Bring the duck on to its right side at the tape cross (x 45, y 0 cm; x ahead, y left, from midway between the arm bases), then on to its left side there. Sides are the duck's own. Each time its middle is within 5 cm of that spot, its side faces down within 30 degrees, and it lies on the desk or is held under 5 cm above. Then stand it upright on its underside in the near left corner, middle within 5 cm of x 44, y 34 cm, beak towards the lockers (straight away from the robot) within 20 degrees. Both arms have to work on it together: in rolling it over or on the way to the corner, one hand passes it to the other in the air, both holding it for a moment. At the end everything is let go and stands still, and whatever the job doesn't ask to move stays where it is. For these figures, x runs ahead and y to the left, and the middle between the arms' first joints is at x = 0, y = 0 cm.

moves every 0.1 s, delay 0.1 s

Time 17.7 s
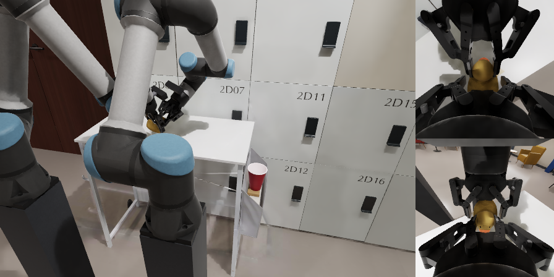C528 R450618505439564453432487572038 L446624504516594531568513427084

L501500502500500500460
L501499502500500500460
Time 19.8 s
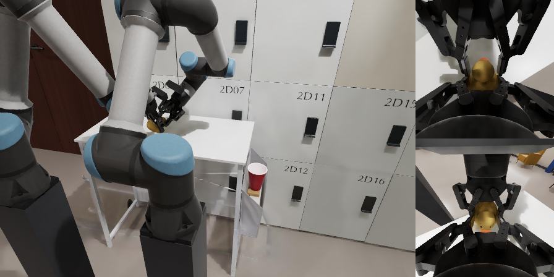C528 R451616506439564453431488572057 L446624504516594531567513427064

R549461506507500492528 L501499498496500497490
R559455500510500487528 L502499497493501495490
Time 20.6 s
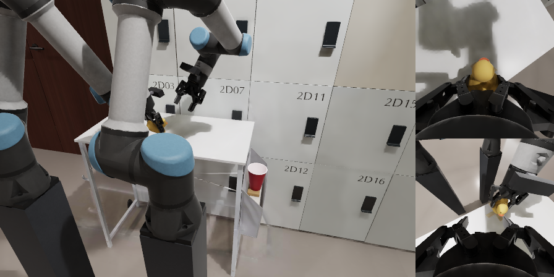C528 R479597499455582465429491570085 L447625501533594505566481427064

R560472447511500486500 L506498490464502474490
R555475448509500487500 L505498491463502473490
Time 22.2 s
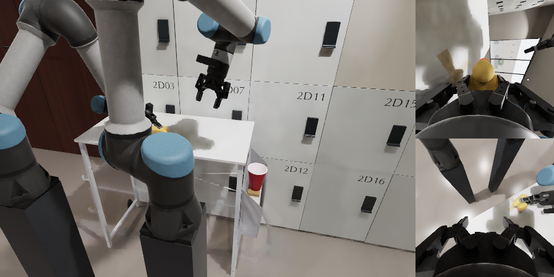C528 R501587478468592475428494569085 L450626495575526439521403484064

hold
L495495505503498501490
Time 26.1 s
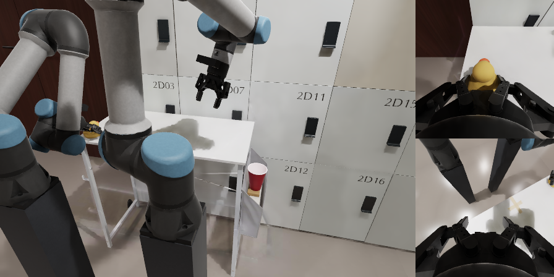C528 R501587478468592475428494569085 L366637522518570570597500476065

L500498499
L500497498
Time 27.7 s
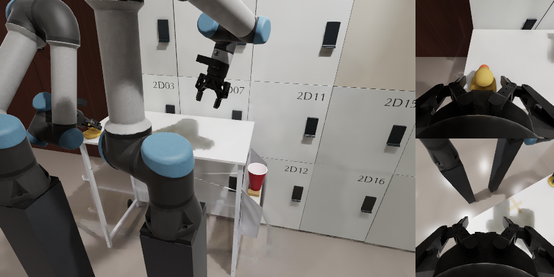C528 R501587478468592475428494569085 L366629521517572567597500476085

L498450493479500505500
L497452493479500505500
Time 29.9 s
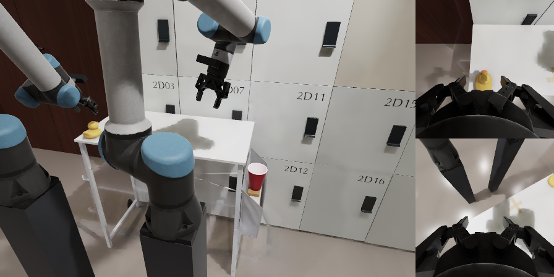C528 R501587478468592475428494569085 L365612519513587548597499476085

hold
hold
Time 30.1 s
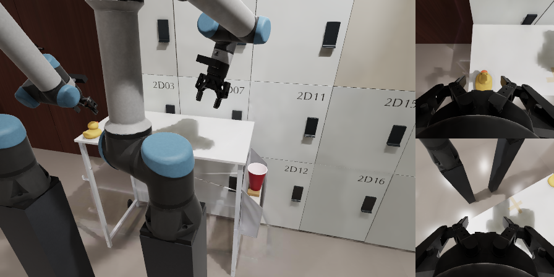C528 R501587478468592475428494569085 L365612519513587548597499476085

done
